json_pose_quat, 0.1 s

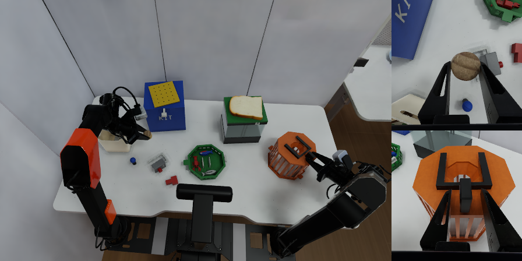R 273 -407 150, 76 60 -26, 62 -78 0, 35. L 330 229 151, 22 -61 -76, -90 -43 8, 33. Camera -150 5 933, 55 3 -84, 6 -100 0
{"right": {"position": [0.273, -0.407, 0.150], "rotation": [0.201, -0.751, -0.260, -0.573], "gripper": 0.035}, "left": {"position": [0.330, 0.229, 0.151], "rotation": [0.214, 0.802, -0.488, 0.268], "gripper": 0.033}}

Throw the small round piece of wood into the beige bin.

{"right": {"gripper": 0.036}, "left": {"position": [0.335, 0.259, 0.161], "rotation": [0.214, 0.804, -0.482, 0.275], "gripper": 0.000}}
